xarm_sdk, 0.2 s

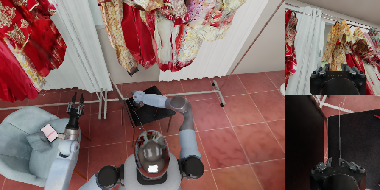R 595 76 545, 16 19 -97, 38 -92 -12, 23. L 401 357 1120, 80 -26 54, -31 -95 0, 35. Camera -161 35 1872, 57 -3 -82, -8 -100 -2
right.set_servo_cartesian([595.4, 76.1, 545.4, -173.2, -12.6, 20.7])
right.set_gripper_position(187)
left.set_servo_cartesian([401.2, 357.4, 1119.6, -0.4, -57.2, 162.2])
left.set_gripper_position(291)

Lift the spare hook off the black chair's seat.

right.set_servo_cartesian([605.9, 75.1, 541.7, -173.8, -12.0, 20.4])
right.set_gripper_position(180)
left.set_servo_cartesian([401.3, 357.6, 1119.4, -0.3, -57.2, 162.2])
left.set_gripper_position(282)
